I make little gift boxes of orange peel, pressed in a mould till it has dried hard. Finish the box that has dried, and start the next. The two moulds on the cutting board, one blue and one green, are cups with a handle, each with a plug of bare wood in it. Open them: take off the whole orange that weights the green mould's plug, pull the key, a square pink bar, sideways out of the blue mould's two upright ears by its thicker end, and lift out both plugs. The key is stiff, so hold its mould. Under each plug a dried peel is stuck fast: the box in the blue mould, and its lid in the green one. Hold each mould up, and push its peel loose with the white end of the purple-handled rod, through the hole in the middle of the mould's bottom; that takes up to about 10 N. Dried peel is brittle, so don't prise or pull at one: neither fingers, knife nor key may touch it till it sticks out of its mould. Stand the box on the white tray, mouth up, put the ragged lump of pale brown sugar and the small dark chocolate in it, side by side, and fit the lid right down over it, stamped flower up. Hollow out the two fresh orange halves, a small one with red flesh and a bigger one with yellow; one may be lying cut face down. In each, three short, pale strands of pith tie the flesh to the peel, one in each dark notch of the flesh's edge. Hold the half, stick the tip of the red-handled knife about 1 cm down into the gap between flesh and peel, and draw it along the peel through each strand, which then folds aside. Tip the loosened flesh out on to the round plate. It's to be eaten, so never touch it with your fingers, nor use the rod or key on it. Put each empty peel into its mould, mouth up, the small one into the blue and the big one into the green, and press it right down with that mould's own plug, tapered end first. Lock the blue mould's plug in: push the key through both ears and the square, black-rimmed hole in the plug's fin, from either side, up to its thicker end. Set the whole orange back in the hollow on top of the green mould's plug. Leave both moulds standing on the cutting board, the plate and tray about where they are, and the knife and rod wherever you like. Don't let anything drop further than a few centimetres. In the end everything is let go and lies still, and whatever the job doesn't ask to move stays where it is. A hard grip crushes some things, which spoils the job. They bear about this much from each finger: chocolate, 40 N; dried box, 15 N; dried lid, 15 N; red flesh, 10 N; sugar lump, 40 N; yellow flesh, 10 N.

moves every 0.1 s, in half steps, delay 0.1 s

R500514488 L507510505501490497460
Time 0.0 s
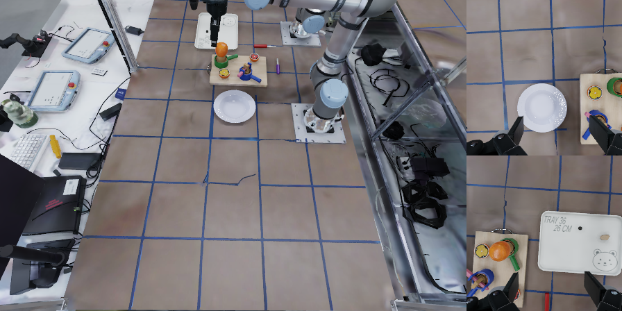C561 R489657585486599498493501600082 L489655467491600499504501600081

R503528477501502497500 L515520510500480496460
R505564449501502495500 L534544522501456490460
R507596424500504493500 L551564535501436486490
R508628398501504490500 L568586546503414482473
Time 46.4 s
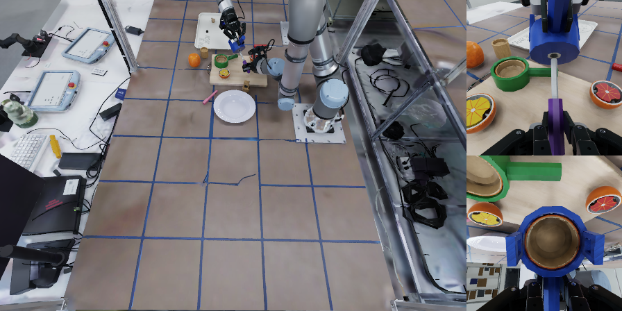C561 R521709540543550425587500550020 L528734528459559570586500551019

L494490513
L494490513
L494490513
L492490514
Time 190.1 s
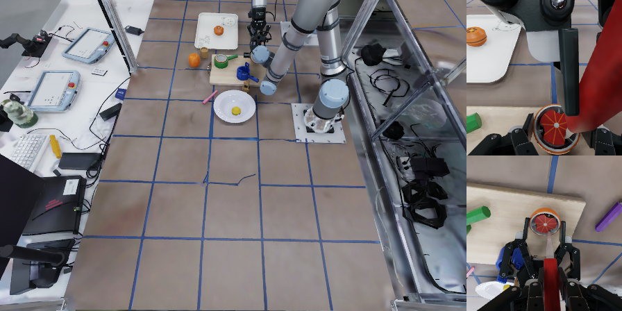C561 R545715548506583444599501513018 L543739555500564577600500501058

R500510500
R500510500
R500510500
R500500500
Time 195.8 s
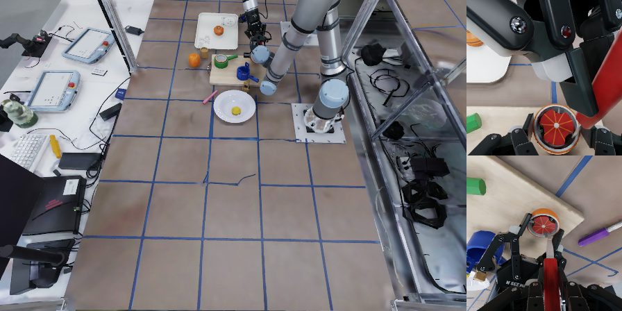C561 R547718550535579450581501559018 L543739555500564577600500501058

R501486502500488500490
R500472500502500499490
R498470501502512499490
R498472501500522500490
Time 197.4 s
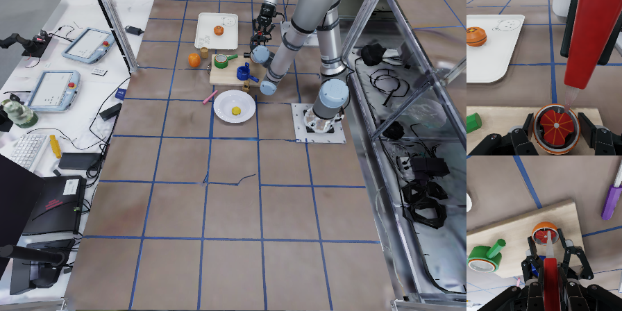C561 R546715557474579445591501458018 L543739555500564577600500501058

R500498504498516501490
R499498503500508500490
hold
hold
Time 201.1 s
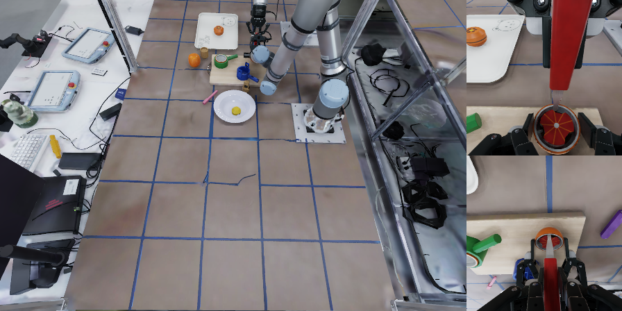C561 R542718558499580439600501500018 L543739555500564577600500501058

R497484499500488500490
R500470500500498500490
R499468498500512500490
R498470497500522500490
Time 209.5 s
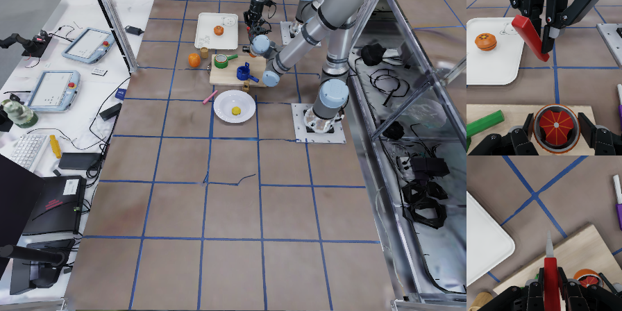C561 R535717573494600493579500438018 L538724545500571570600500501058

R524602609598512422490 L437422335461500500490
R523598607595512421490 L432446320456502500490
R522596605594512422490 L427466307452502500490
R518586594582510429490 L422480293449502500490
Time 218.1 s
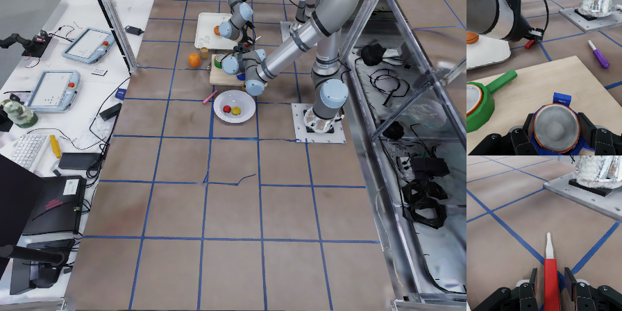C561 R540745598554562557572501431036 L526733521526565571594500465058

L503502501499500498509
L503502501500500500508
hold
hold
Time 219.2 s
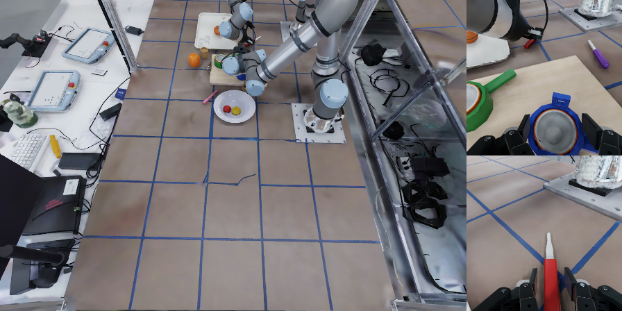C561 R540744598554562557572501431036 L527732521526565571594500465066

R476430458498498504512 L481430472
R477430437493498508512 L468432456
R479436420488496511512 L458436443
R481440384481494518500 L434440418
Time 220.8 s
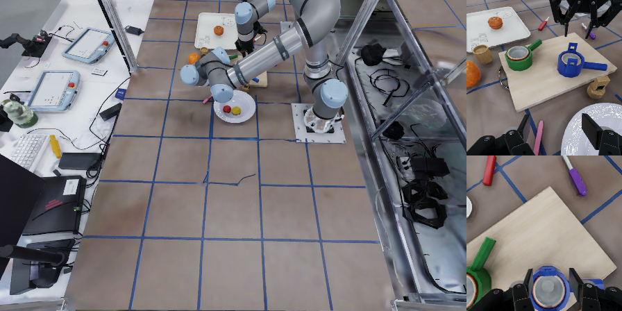C561 R530721518513598518580501440048 L487721479533570563589500454066

R490498319462492527500 L392586414484528509467
R492498359470494520500 L415568434488522507467
R495500392479496515500 L433554449490518506490
R497500430486496508500 L457536465493512504480
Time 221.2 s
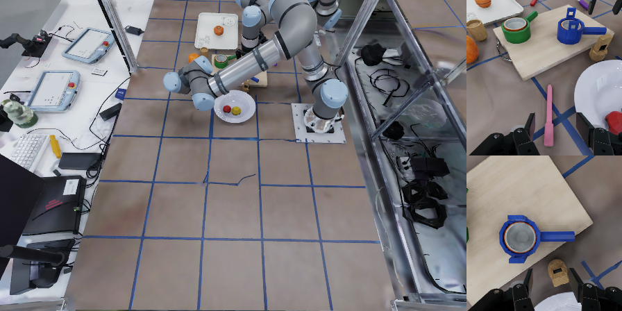C561 R529721498502600503582500443048 L475731469537575555583500445039

R499502459491498505500 L474522478497506502494
R499502478 L486510487
R500502488 L492504493
R500502496 L495502496
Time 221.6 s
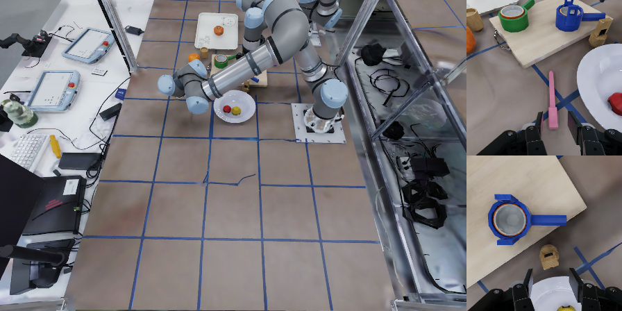C561 R529721493500600500582500443048 L472733467537576553582500443034

L498500497
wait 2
R502520499 L502516503
R502536499 L506532506
R502562499 L511556515
R502582499 L517576520
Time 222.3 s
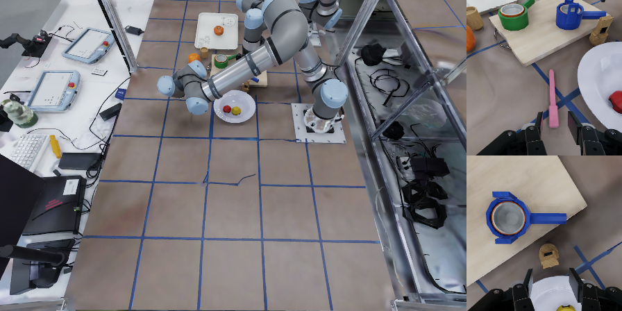C561 R529723493500600500582500443048 L472736467537576553582500443034

R502582499 L516574523
R502576499 L515568521
R500554500 L512548516
R500534500 L509530511
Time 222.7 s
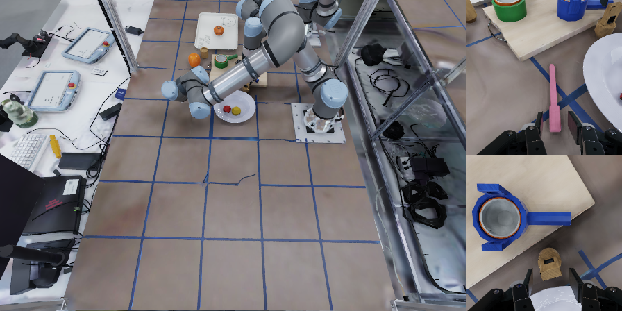C561 R529732493500600500582500443048 L474744470537576553582500443034

R501520502500500500460 L506518506
R501510502500500500460 L502510503
R501504502500500500460 L501504502497500499466
L501502502498500501466
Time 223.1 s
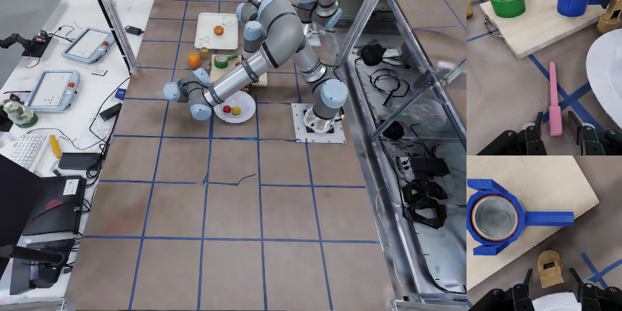C561 R529734493500600499582500443034 L474746470537576553582500443034

R500500500500500500466 L501500502500500500466
R500500500502500499470
R500500500502500499470 L501498502500500500478
R500500500502500499470 L501498502500500500484
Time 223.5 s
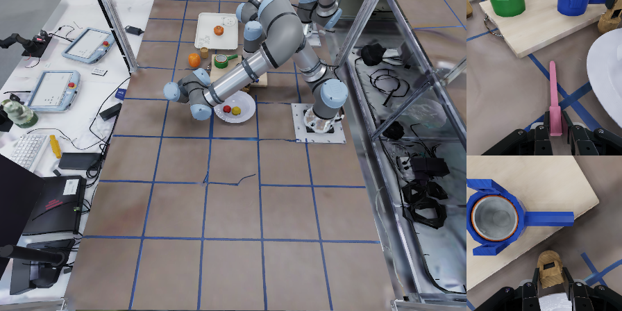C561 R529734493500600500582500443030 L475746470537576553582500443015

L500498500500500500484
L500498500500500500484
hold
hold
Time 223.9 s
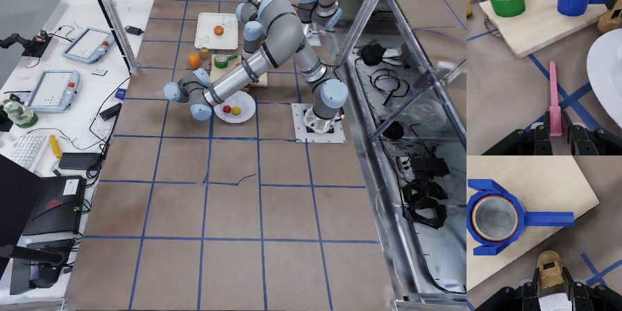C561 R529734493500600500582500443030 L475746470537576553582500443015

R500480500 L500480500
R500460500 L500464500
R499430510 L507450505
R497400518 L515440510
R495386535 L539446524
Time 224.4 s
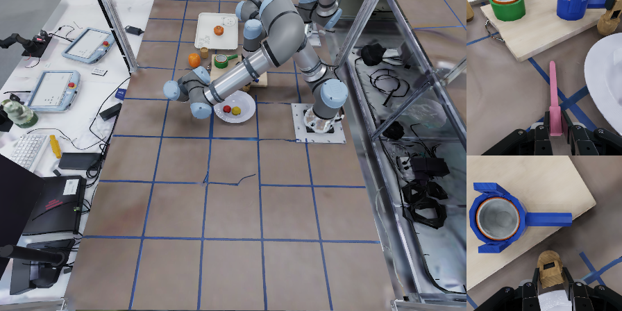C561 R529729493500600501582500443030 L475742471537576553582500443015

R491380552 L561452537502502499490
R488396574 L597456555
R485412590 L625456571503502498490
R483440607500502500490 L632458576
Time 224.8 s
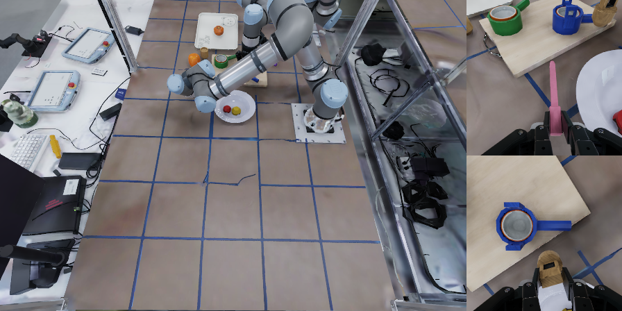C561 R528716500500600500582500443030 L484736475538576553581500442015

R483462618 L635462577503500498490
R485478606 L612470565
R487488593 L590476552
R491492563 L559484533
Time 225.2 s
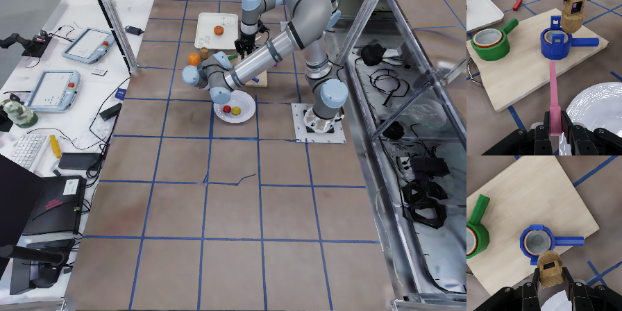C561 R526712513501600501582500443030 L499732484539575554581500442015

R494496541 L535490521
R497496523 L518494511
R498496513 L508498507
R499496505 L504498502
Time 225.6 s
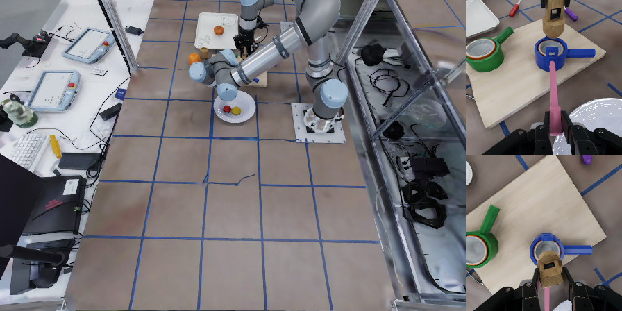C561 R525712517501600501582500443030 L503731486539575554581500442015

R499498503
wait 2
R501504502
R501510502
R499518503
R498524501
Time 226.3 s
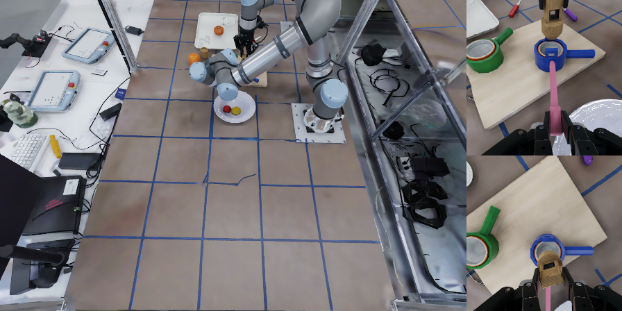C561 R525712518500600501582500443030 L503731486539575554581500442015

R498522501
R498526501
R500528500500502500490
R500522500
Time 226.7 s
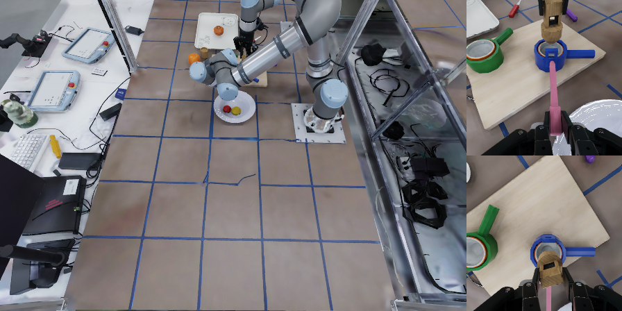C561 R525715518500600501582500443030 L503731487539575554581500442015

R501524502
R501526502
R501522502
R500524500
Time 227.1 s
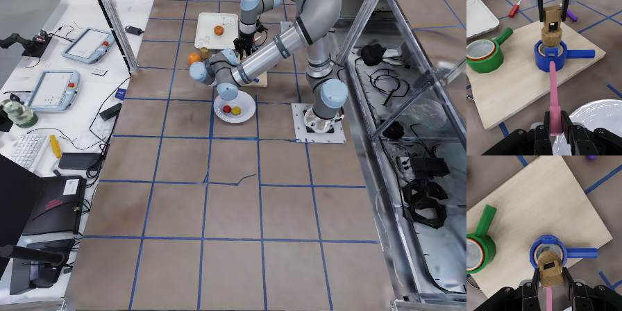C561 R525718518500600500582500442030 L503731487539575554581500442015

R498526501
R498522501
R500524500
R501526502
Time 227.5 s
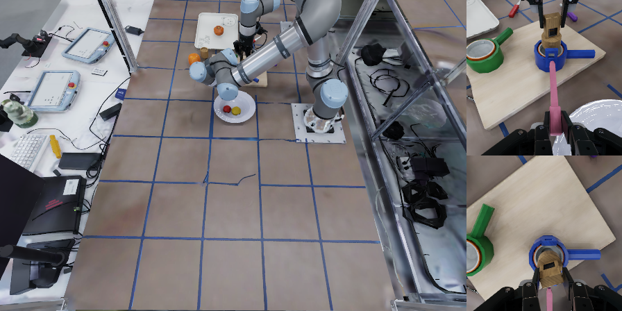C561 R525720518500600500582500442030 L503731487539575554581500442015

R501522502
R501524502
R500526500
R498522501
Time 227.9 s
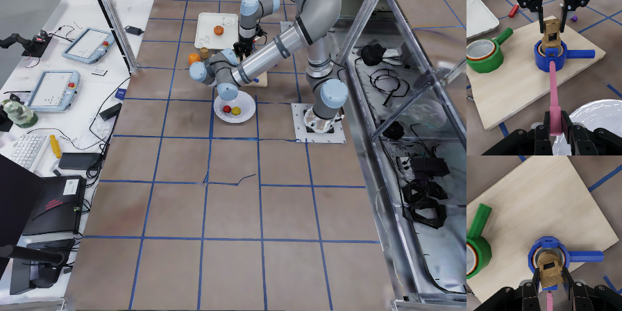C561 R525723518500600500582500442030 L503731487539575554581500442015

R498522501
R498522501
R501520502
R501520502
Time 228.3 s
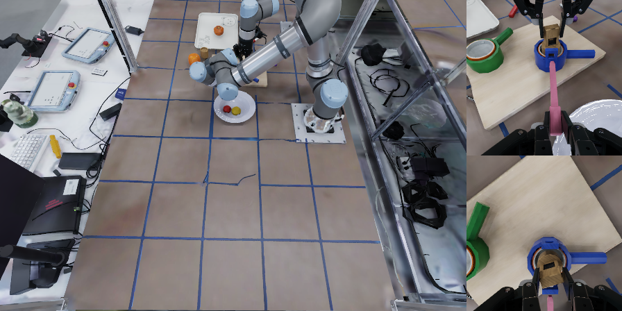C561 R525726518500600500581500442030 L503731487539575554581500442015

R501518502
R501518502
R500514500
R500510500
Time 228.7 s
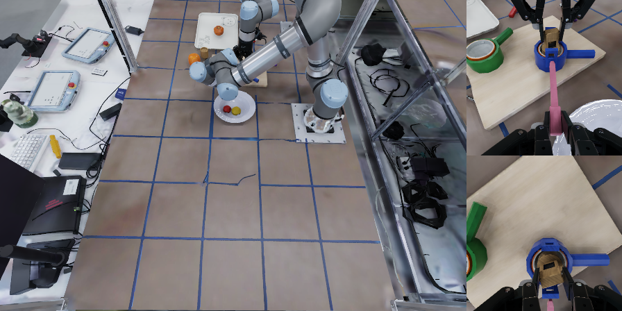C561 R525727518500600500582500442030 L503731487539575554581500442015

R500506500
R501504502
R501504502
R501504502
R501504502
R501504502
R501504502 L504500507
R501504502 L507500512502502499490
R501504502 L511500519
R501504502 L516500523
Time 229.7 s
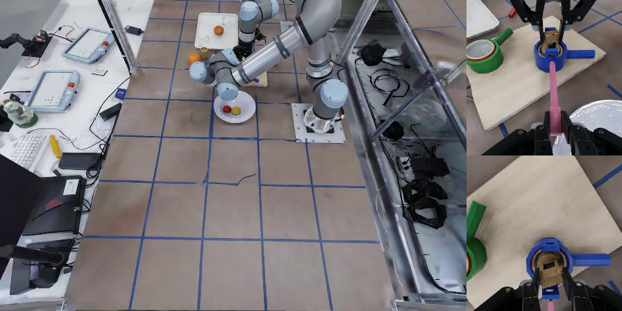C561 R525728518500600500581500442030 L503731487539574554581500442015

R501504502 L518500527
R501504502 L518500527
R501504502 L519498528
R501504502 L519498528
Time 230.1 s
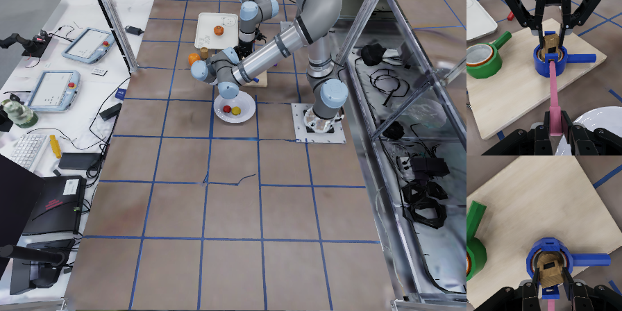C561 R525728518500600500581500442030 L505731490539574555581500441015

R501504502 L521498527
R501504502 L521498527
R501504502 L521500527
R501504502 L521500527
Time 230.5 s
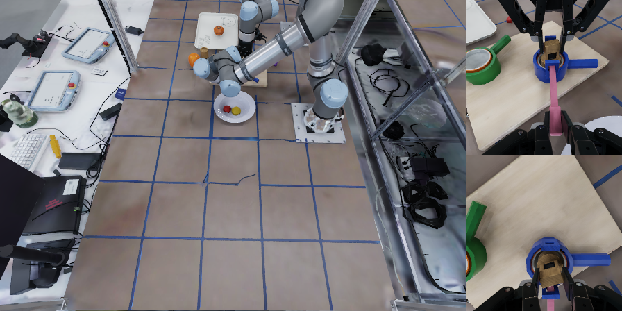C561 R525728518500600500581500442030 L508731493539574555581500441015

R501504502 L521500527
R501504502 L521498527
R501504502 L519498528
R501504502 L519498528
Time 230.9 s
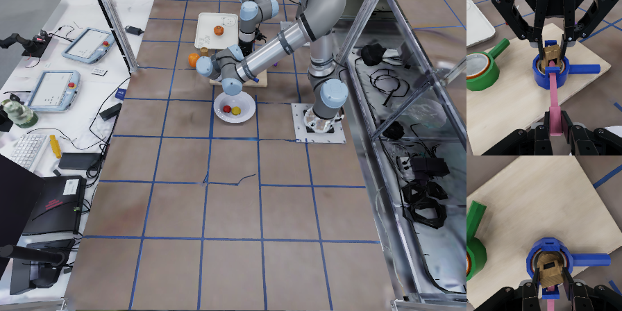C561 R525728518500600500581500442030 L510731497539574555581500441015

R501504502 L519498528
R501504502 L522498529
R501504502 L521498527
R501504502 L521498527
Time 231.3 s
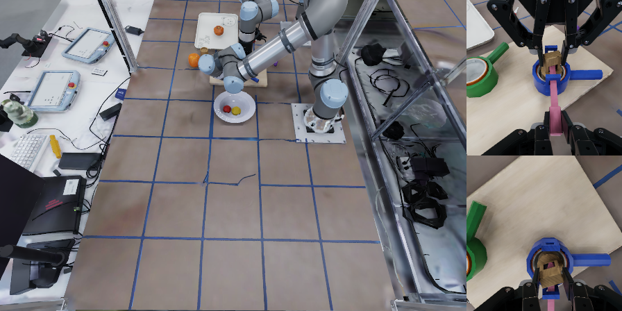C561 R525728518500600501581500442030 L512731499539574554581500441015

R501504502 L500500500
L500500500500500500490
L494500494
L493500492
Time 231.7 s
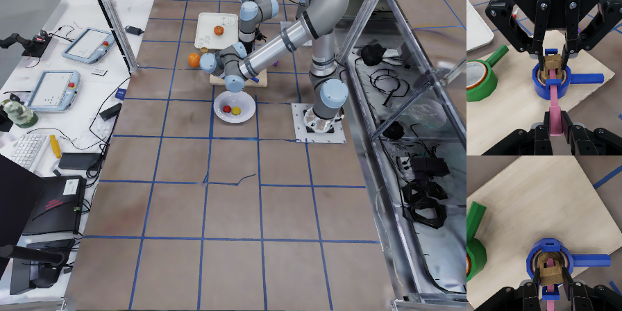C561 R525728518500600500581500442029 L513731501539574555581500441015

L494500494
L493500492
L491500489
L488500484
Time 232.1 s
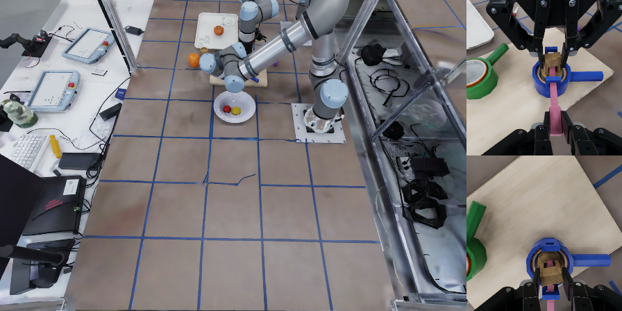C561 R525728518500600500582500442029 L512731499539575554581500441015

L483500480
L480500474
L478500471
L478500471
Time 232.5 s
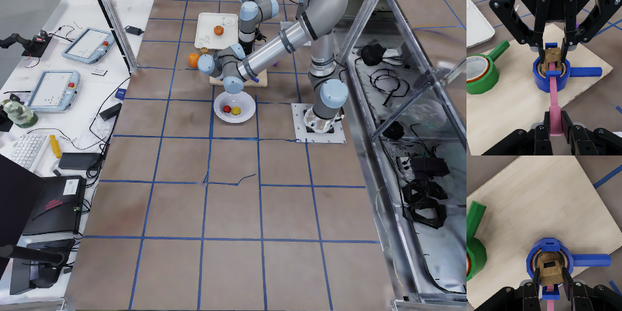C561 R525728518500600500582500442029 L510731497539575554581501441015

L480500470
L485500479
L490500487
L496500493
